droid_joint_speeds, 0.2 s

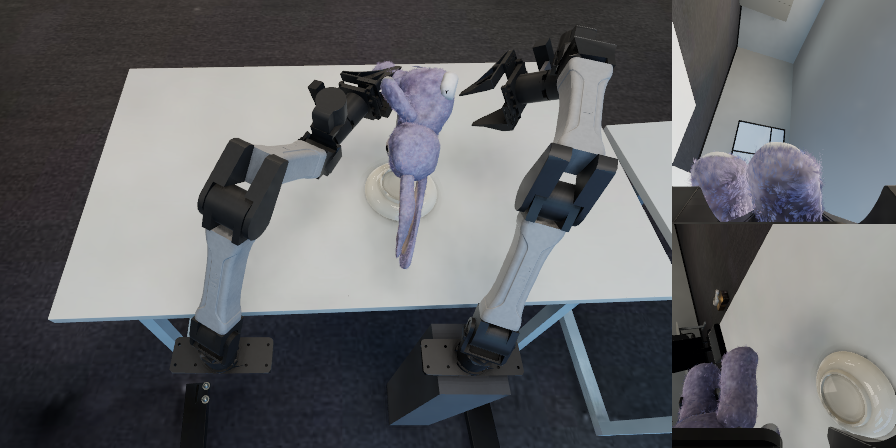R joints -19 128 134 -77 -50 22, 460 -258 242, 45 66 -60, -30 -52 -80, 74. L joints -29 121 80 50 8 -109, 504 -101 276, 79 -60 14, 7 32 94, 42. Camera -184 33 846, 51 -1 -86, 1 -100 1

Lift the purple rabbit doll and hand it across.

[0.04, 0.37, 0.30, -0.01, -0.41, 0.38, 0.00, 0.00, 0.00, -0.02, 0.01, 0.01, -0.01, 1.00]
